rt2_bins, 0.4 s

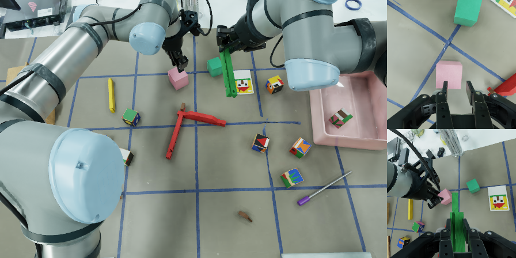R 634 -99 303, 38 36 -85, 4 -93 -38, 24. L 735 52 116, 1 -6 -100, -83 -55 2, 34. Camera 177 -20 801, 41 3 -91, -2 -100 -4

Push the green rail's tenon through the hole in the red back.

0 128 128 128 128 128 128 254 53 106 193 69 144 184 155
